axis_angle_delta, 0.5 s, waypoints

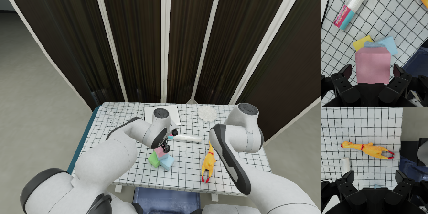R 331 -257 321, 1 1 -100, -100 3 -1, 85. L 357 61 219, -1 0 -100, -82 -57 1, 85. Camera -44 38 1094, 62 4 -78, 7 -100 0

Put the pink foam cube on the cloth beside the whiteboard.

left position: -0.3 0.2 -3.0; rotation: -0.25 -0.97 0.03 0.2
